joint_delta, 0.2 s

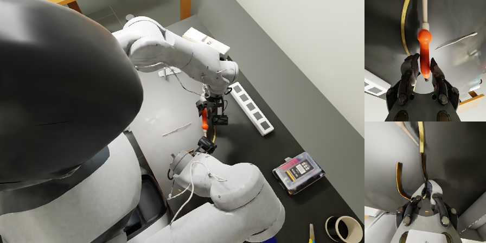R joints -153 91 118 -113 81 28 -14, 311 -59 14, 26 10 -96, 36 -93 0, 3. L joints -21 -97 80 -55 24 -57 21, 451 119 66, -25 -10 -96, -90 38 20, 24. Camera 161 -199 970, 19 34 -92, 87 -50 0

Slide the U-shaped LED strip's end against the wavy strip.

R500501499500501499500497 L509493499511498498497476
